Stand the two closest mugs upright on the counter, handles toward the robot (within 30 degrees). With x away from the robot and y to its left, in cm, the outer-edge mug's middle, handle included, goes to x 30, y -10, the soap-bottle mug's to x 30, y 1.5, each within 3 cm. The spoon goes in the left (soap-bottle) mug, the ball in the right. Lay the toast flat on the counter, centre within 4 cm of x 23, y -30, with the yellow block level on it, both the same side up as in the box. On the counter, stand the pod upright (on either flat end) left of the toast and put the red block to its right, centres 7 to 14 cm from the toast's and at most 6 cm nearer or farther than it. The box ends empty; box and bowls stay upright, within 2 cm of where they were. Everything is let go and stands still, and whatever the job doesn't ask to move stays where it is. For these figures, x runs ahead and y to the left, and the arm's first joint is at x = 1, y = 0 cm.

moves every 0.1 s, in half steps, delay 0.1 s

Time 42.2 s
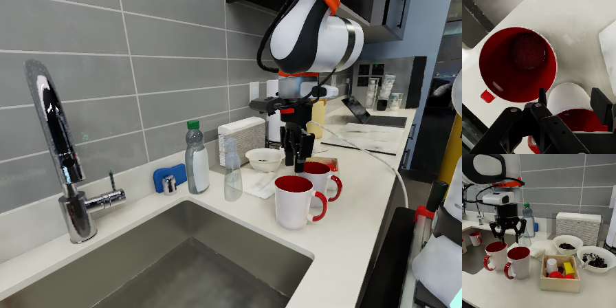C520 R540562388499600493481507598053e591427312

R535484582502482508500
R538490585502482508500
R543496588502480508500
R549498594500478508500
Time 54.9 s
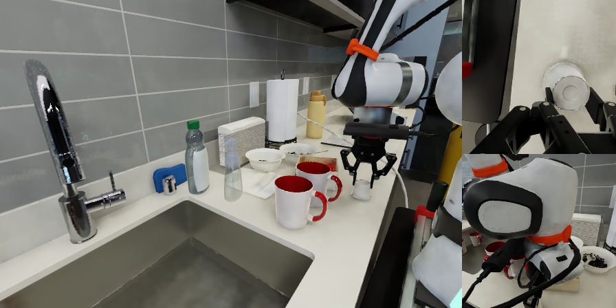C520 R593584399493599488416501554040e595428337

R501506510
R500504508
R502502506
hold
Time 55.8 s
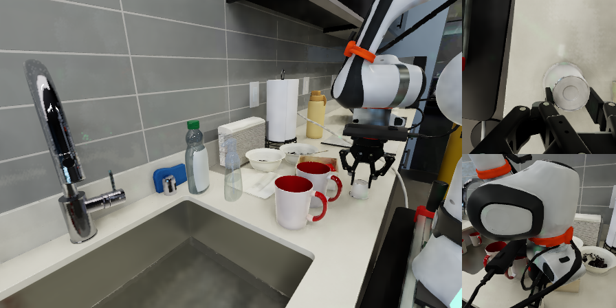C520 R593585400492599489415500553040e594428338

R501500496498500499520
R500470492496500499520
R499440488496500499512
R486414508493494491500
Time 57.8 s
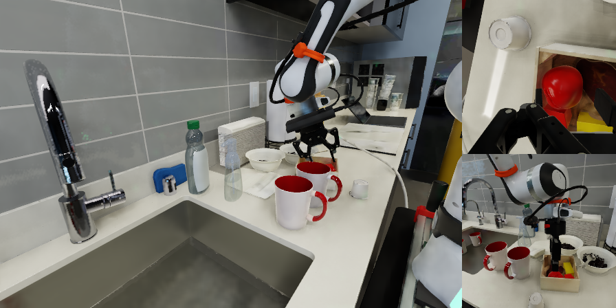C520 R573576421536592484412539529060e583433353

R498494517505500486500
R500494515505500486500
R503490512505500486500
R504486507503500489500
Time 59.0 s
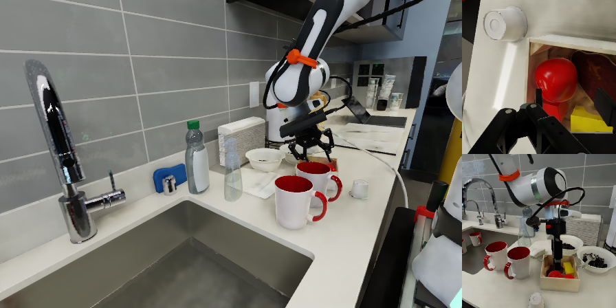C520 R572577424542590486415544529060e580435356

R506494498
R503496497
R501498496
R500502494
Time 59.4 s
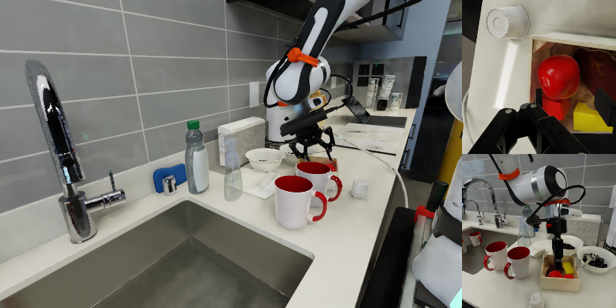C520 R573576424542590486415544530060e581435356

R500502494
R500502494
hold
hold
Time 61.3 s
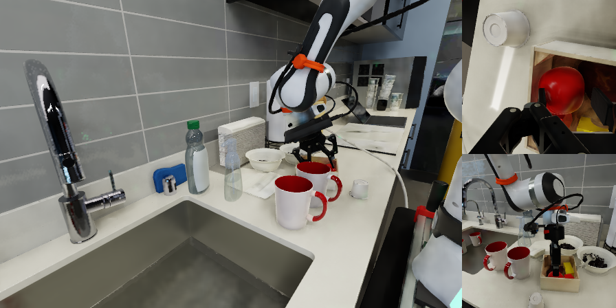C520 R575581421541590486414544528054e581435357

R508522506
R505518509
R505518509
R505516511
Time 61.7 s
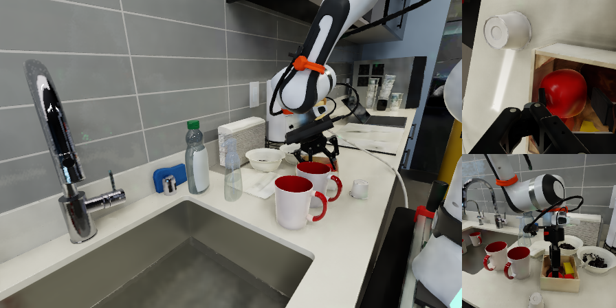C520 R575582420541590485415544528054e581436357

R505516509
R502512508
R498506507
R495502505
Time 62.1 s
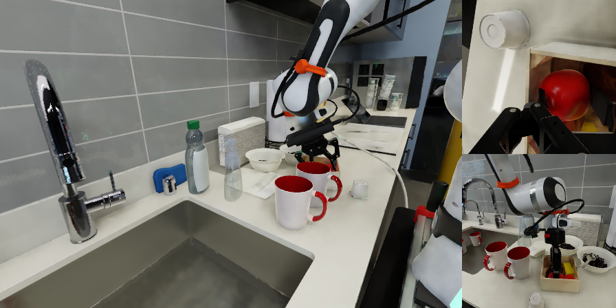C520 R577584421541590485415544529054e581436359

R495498505
R495496505
R497496503
R498496501
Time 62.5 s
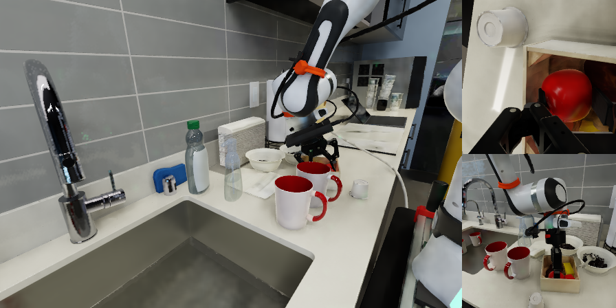C520 R576584422541590486415543530054e581437359

hold
hold
hold
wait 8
R499498498499500498460
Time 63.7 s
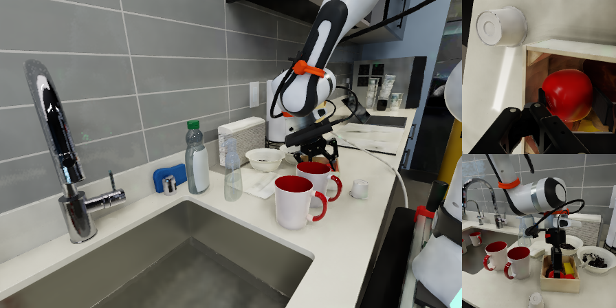C520 R576584422541590486415544529054e580437359

R499498496499500498460
R497480488499500498460
R493462481497500497460
R493430483498500499460
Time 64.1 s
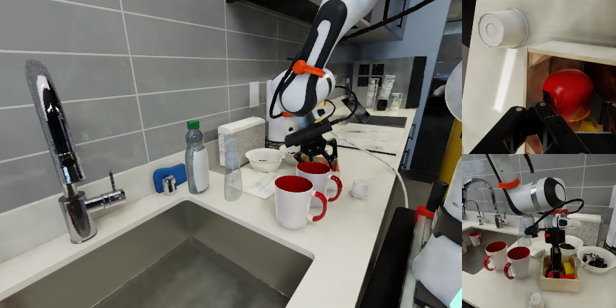C520 R576583421543589485416546529046e581436357

R490404486500500500460
R486396494502500506490
R484398496502498508490
R486430494500498508490
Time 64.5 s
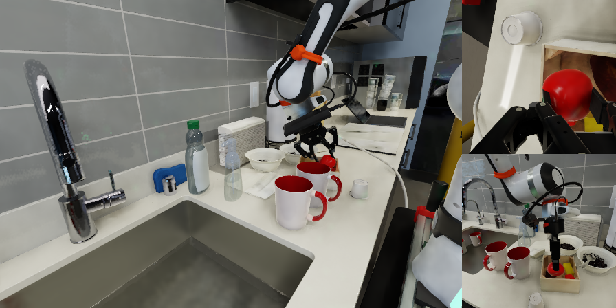C520 R575570421544589486417546530046e582433351

R491462490498498507490
R492488488496498507490
R494502485493498506490
R494504485493498506490
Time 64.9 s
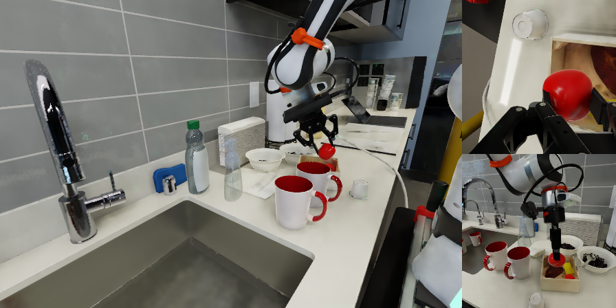C520 R575564422544589488417545531046e584431346

R494504485493498506490
R495504489495498505490
R498502492
hold
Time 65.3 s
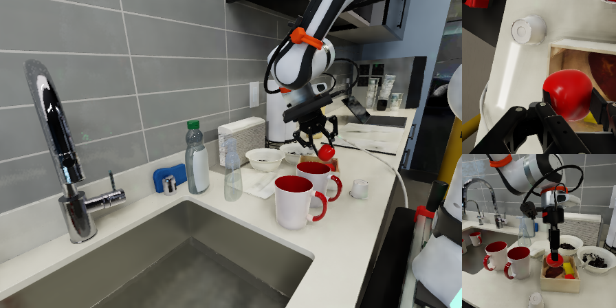C520 R573565420542589485415545529046e584431346

hold
hold
hold
hold
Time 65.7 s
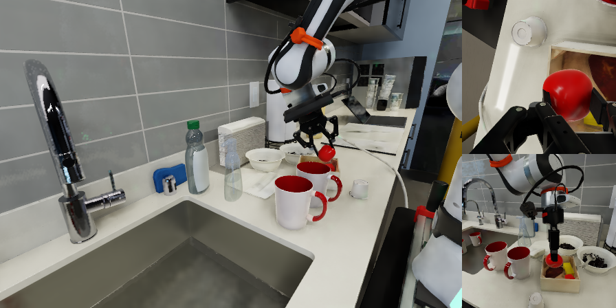C520 R574565420542590485415544529045e584431346

hold
hold
hold
hold
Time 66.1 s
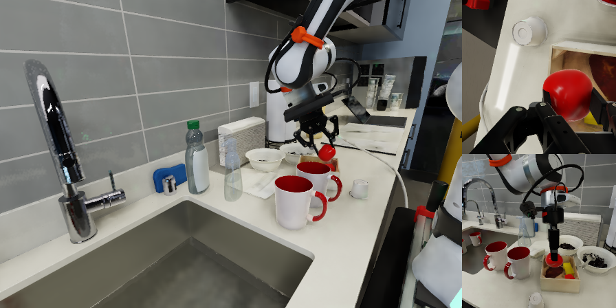C520 R574565420542590485415544529045e584430345

hold
R492484502504490507490
R484466502508478514490
R481444493508468521490
R482426480508460523490
R482424466506456523490
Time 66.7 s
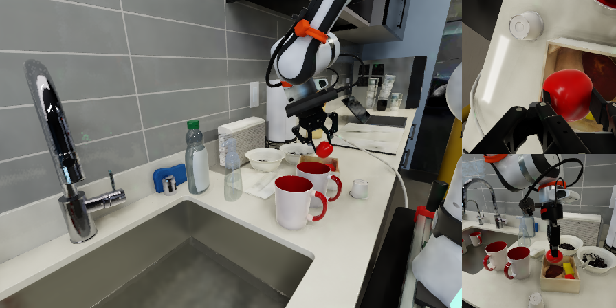C520 R571560421536593492409536519045e587429337

R479430454506454523490
R471450442504454524490
R462468432503454524490
R456484425501454525490
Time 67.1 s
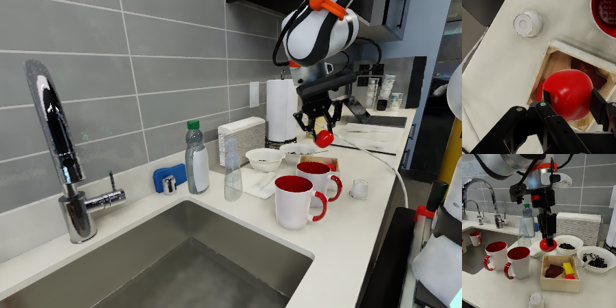C520 R567551414525597501403525498045e593427322

R453492422499454525490
R451496422497452526490
R452496424495452526490
R449500427495452526490
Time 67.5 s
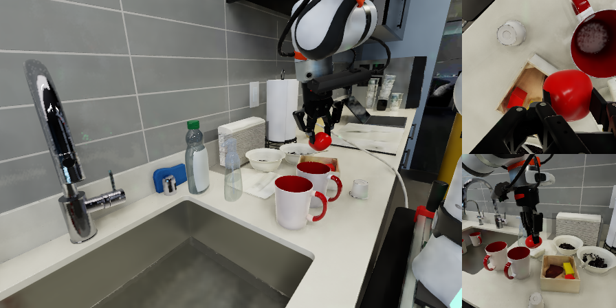C520 R560551403513599503404514475045e599427310

R447504428493454529490
R458534447496464522490
R471558464496476516490
R482572480498486509490
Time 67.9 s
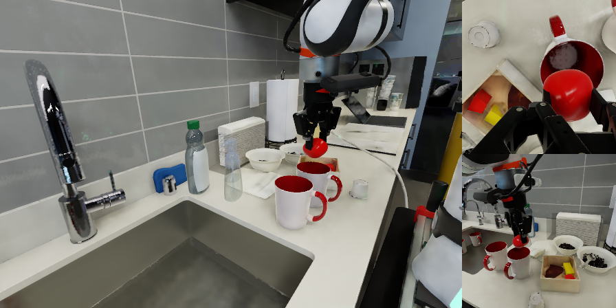C520 R555554394502600502410503457045e604429305

R487566489497492505490
R489560497497496503490
R488552501494496502490
R488546503
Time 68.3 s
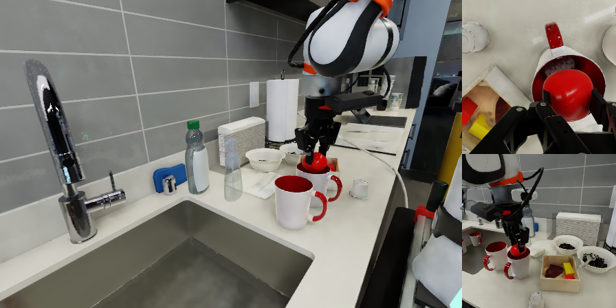C520 R555562392500600502411502454045e603428309

R488540503
R489536505
R490532503
R490528503
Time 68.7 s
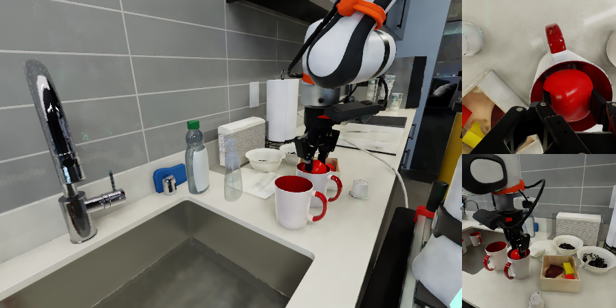C520 R554567392501600501411501453045e600427314

R490528503
R490526503
R490522503
R490516503
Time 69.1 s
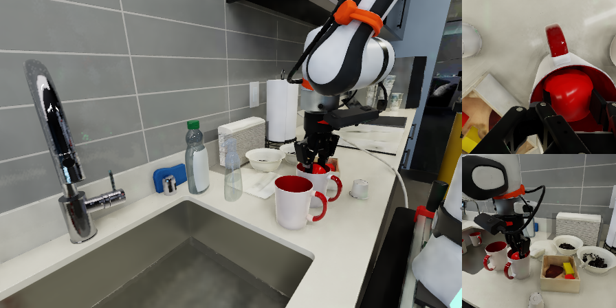C520 R555570392500600501412501453045e598427317

R491510505
R491508505
R491506505
R491506505
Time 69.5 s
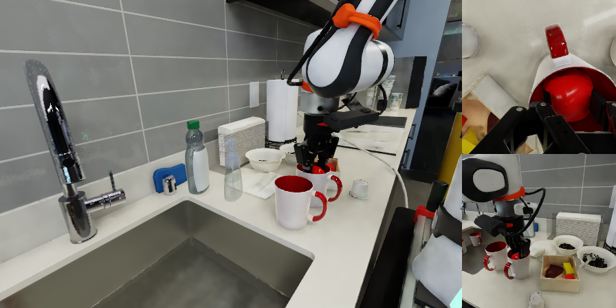C520 R554571392500600501412501453045e597426318

R493504506
R495500505
R495498505
R497498505
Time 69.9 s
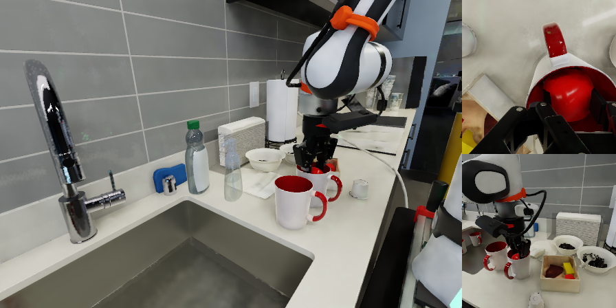C520 R553572392500600500412500453045e597426320

hold
hold
hold
hold
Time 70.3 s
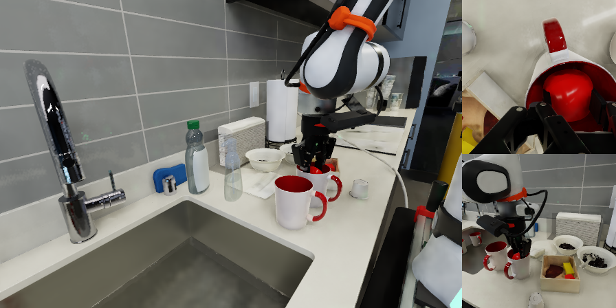C520 R553571392500600500412500453045e597426320

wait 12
R501498498500500500514
R501498498500500500506
R502498499500500500506
hold
